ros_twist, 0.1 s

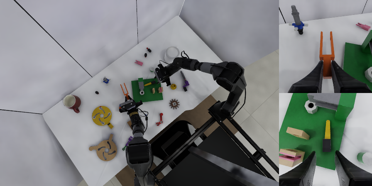R 383 -127 63, 15 49 -86, 96 -29 0, 32. L 411 96 58, 83 -27 -48, -30 -95 3, 14. Camera 240 140 1022, 15 -12 -98, -63 -78 0

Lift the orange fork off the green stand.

right_twist: {linear: {x: 0.000, y: 0.000, z: 0.000}, angular: {x: 0.00, y: 0.00, z: 0.00}}
right_gripper: {position: 0.032}
left_twist: {linear: {x: -0.008, y: 0.011, z: -0.024}, angular: {x: 0.01, y: 0.04, z: 0.02}}
left_gripper: {position: 0.009}
